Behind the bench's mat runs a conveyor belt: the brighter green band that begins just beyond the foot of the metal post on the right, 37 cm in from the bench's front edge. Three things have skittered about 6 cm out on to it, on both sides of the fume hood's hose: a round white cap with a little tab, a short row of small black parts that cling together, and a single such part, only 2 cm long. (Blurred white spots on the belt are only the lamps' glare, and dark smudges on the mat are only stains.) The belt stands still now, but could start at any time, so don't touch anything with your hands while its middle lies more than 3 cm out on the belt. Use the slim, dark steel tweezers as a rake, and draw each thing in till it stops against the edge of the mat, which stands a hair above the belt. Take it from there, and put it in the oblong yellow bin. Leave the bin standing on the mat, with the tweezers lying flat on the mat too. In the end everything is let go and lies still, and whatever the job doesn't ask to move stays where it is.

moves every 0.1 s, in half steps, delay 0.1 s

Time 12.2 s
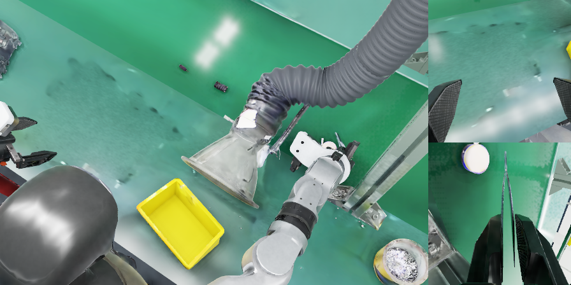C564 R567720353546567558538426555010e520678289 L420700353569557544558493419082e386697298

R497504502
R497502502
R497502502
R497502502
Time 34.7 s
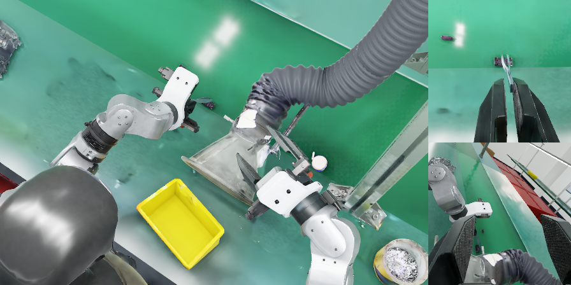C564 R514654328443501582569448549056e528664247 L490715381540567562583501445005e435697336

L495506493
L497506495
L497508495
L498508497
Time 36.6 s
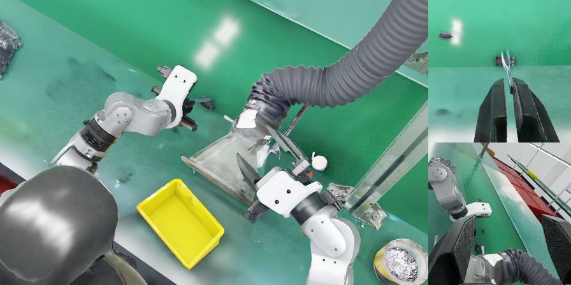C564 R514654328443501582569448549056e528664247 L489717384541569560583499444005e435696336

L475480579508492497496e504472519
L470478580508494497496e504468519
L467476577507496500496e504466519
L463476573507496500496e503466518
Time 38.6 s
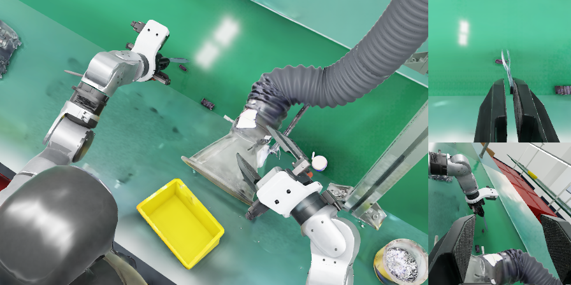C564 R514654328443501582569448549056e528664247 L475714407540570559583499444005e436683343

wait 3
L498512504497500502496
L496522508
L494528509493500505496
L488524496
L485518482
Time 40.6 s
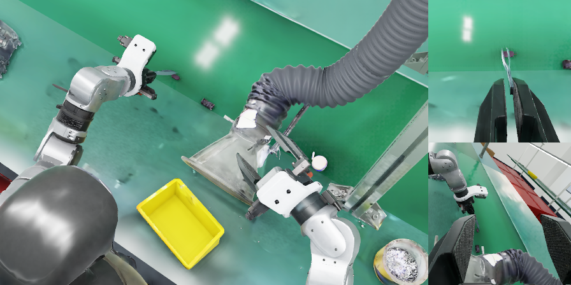C564 R514654328443501582569448549056e528664247 L468717400538571559583502445005e429693340

L495508482
L494510485
L494510485
L494510485
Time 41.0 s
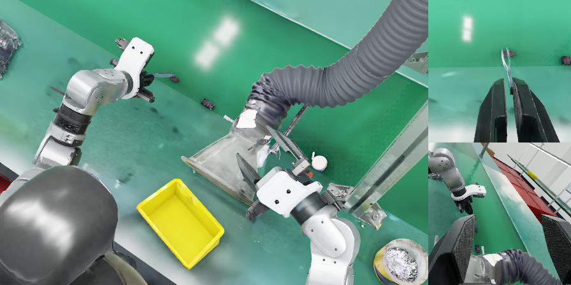C564 R514654328443501582569448549056e528664247 L467716398538571559583502444005e428694339

L494510485
L495512486494500499496e483504497
L495512486e482504498
L496512483493500497496
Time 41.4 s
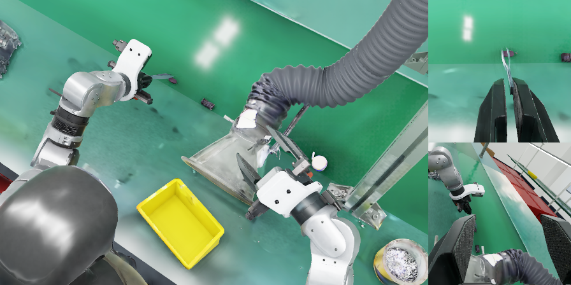C564 R514654328443501582569448549056e528664247 L465716397538571560583502445005e427695339

L497512482493502497496
L496512483494502499496
L494510485
L495510486
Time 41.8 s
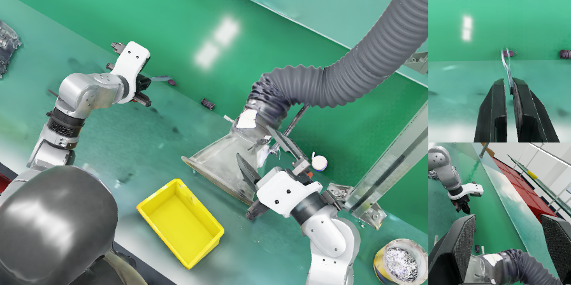C564 R514654328443501582569448549056e528664247 L465716396538571559583502444005e425695338

L498510490
L497512492
L498512494
L498512494
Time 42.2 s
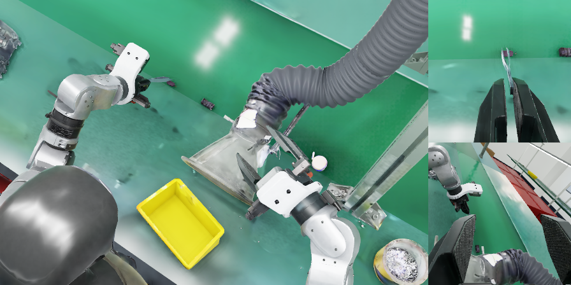C564 R514654328443501582569448549056e528664247 L465716395538571559583502444005e425696338

L498512494
L498510494
L498510494
L498510494
L499508496
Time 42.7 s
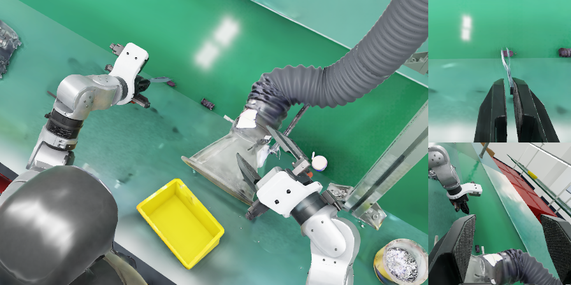C564 R514654328443501582569448549056e528664247 L465716395539571559583501445005e425696338

L499508496
L499508496
L499506496
L499506496
L500504497
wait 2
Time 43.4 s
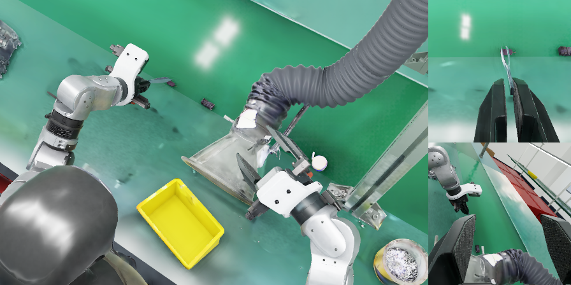C564 R514654328443501582569448549056e528664247 L465717395539571558583500445005e425696338

hold
L497500495
L493498490
L493498490
L497494495
L502476503513498491496
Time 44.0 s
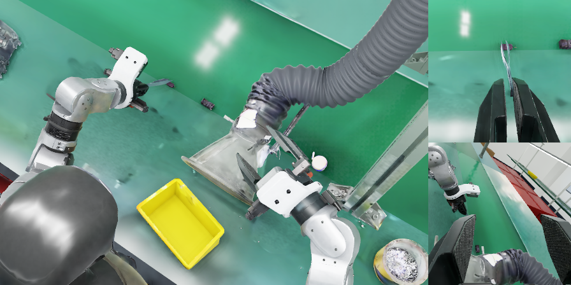C564 R514654328443501582569448549056e528664247 L464718393538573557583501444005e424698337

L503458508525498483496
L493434483538500473496e459534466
L484412460547500469496e449544448
L491414470539500472496
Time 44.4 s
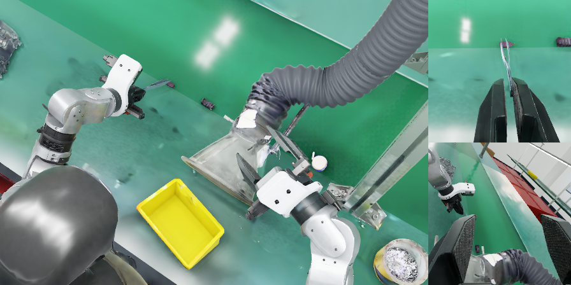C564 R514654328443501582569448549056e528664247 L461717389542566562583500444005e421701333

L501428494528498480496
L502456510515496490496
L501472512510496493496
L501474512508498494496
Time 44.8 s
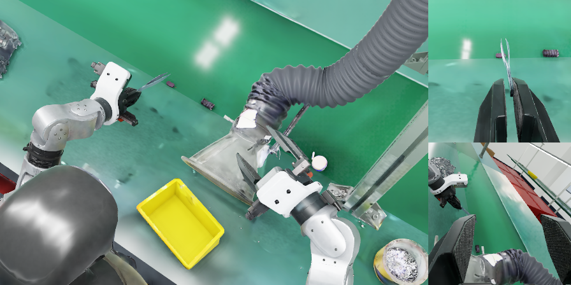C564 R514654328443501582569448549056e528664247 L461711385547556568583500444005e417705329

L501474512508498494496
L501478509508498494496
L500488507505498497496
L500494503
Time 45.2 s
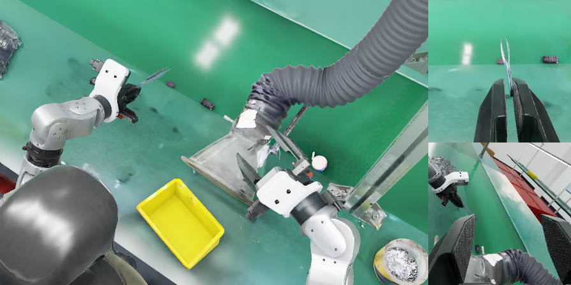C564 R514654328443501582569448549056e528664247 L461708386548552570583500444005e417704329

hold
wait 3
L500502500e497500500
L501504502504500502496e493500497
L506506501506500501496e489502495
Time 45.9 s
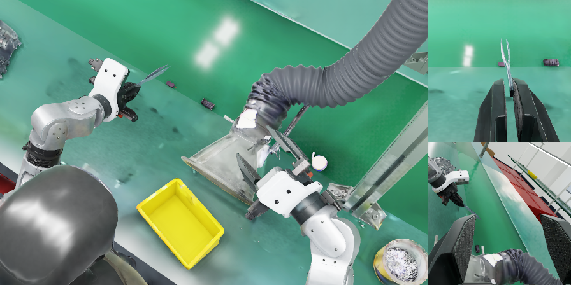C564 R514654328443501582569448549056e528664247 L461707387547552571583500445005e417704329

L508512501508500504496e484502492
L511516502510500503496e480502489
L513522498511500502496e475502486
L515528494511500502496e471504484
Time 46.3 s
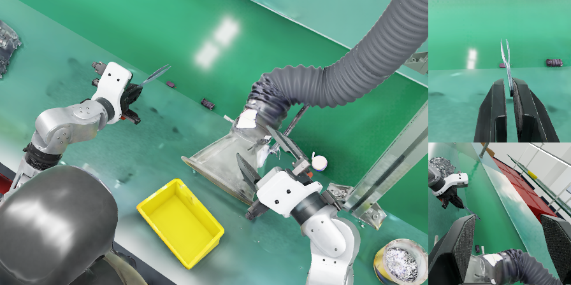C564 R514654328443501582569448549056e528664247 L462709387546549574583505445005e414705328

L515532490513500501496e468502483
L515538482509500499496e467500481
L513544476508500497496e466500480
L510548469507500495496e466498480
